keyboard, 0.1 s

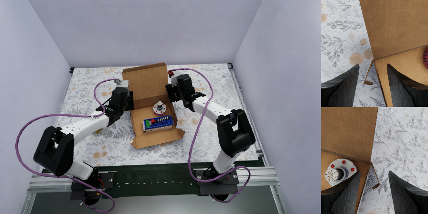R 62 790 576, -39 57 72, 88 -1 48, 47. L -189 797 524, 5 56 83, 100 -1 -5, 46. Camera 913, 0 85 53, 100 1 0

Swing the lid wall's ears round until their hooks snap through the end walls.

R> a2 f1 e2 L> d1 q2
